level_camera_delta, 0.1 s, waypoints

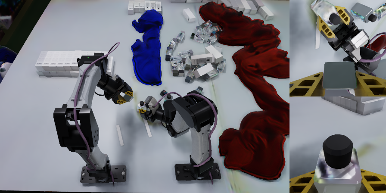R -11 822 426, -82 27 50, 52 0 85, 35. L -75 662 395, 64 77 -6, 70 -55 45, 31. Camera 867, 0 86 52, 100 0 0

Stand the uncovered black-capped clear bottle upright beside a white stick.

R501507498498499498519 L487521522484494508469
